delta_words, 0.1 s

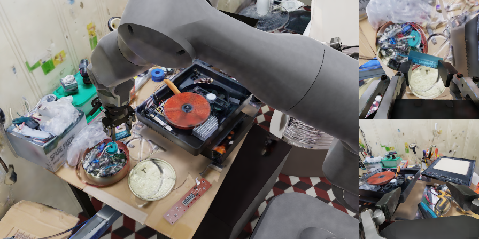R 386 611 819, -90 22 37, 37 -4 93, 88. L -179 700 563, -10 98 16, 79 -2 61, 44. Camera 833, 0 74 67, 100 0 0

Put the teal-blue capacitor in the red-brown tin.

R right 0 tipaway 0 L left 33 down 17 near 4 tipaway 1 ccw 9 tipleft 1 close 44
